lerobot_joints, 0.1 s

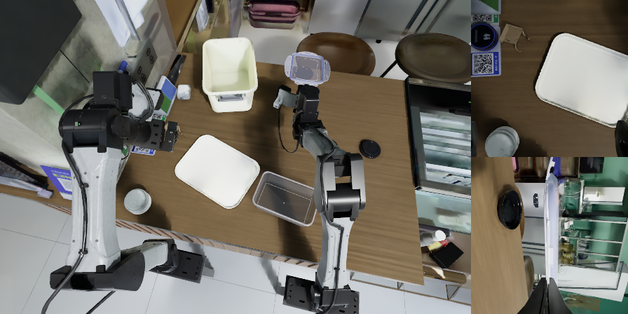R joints 15 136 97 23 14 -86, 653 -95 137, 96 1 -27, 27 0 96, 1. L joints 13 76 99 -84 5 11, 273 277 320, 49 1 -87, 1 -100 -1, 97. Camera -11 -10 873, 42 13 -90, 22 -98 -4
{"right_j1.pos": 15.1, "right_j2.pos": 135.6, "right_j3.pos": 96.9, "right_j4.pos": 22.6, "right_j5.pos": 13.8, "right_j6.pos": -85.5, "right_grip.pos": 1, "left_j1.pos": 12.9, "left_j2.pos": 76.4, "left_j3.pos": 98.8, "left_j4.pos": -83.8, "left_j5.pos": 5.5, "left_j6.pos": 10.8, "left_grip.pos": 99}

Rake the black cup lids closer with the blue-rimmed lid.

{"right_j1.pos": 14.2, "right_j2.pos": 140.6, "right_j3.pos": 104.9, "right_j4.pos": 19.9, "right_j5.pos": 11.8, "right_j6.pos": -87.2, "right_grip.pos": 0, "left_j1.pos": 12.9, "left_j2.pos": 76.4, "left_j3.pos": 98.8, "left_j4.pos": -83.8, "left_j5.pos": 5.5, "left_j6.pos": 10.8, "left_grip.pos": 99}
